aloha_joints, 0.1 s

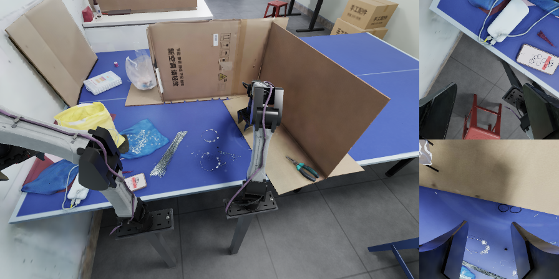R joints -16 120 94 -55 -2 58, 410 -297 58, 15 -2 -99, -95 -27 -14, 56. L joints 79 89 116 -92 23 39, 97 476 330, 45 31 -84, 57 -82 1, 87. Camera -306 14 793, 66 -12 -75, -18 -98 0
[1.386, 1.547, 2.023, -1.614, 0.397, 0.684, 1.00, -0.288, 2.098, 1.634, -0.956, -0.027, 1.006, 0.65]

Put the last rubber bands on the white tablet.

[1.386, 1.547, 2.023, -1.614, 0.397, 0.684, 1.00, -0.294, 2.062, 1.599, -0.986, -0.007, 1.007, 0.65]
